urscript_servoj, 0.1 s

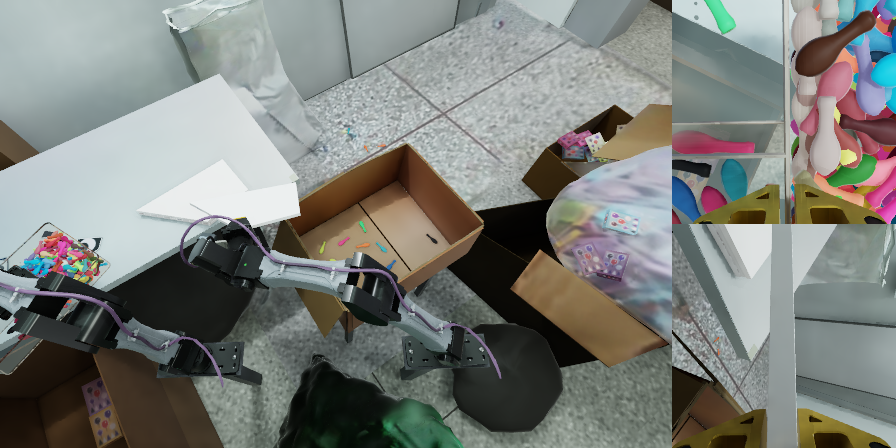R joints 73 134 116 -31 54 -50, 297 191 176, 89 13 -43, 42 10 90, 9. L joints 72 97 91 -69 3 14, 122 652 196, 13 23 -96, 85 -53 -1, 2. Camera -127 -48 988, 46 0 -89, -3 -100 -2
servoj([1.2690, 2.3340, 2.0238, -0.5333, 0.9503, -0.8718]) # right
rq_move(231) # right
servoj([1.2527, 1.6935, 1.5927, -1.2096, 0.0565, 0.2364]) # left
rq_move(250) # left

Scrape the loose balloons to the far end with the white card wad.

servoj([1.2282, 2.1717, 1.9422, -0.8616, 0.9999, -0.3418]) # right
rq_move(255) # right
rq_move(255) # left
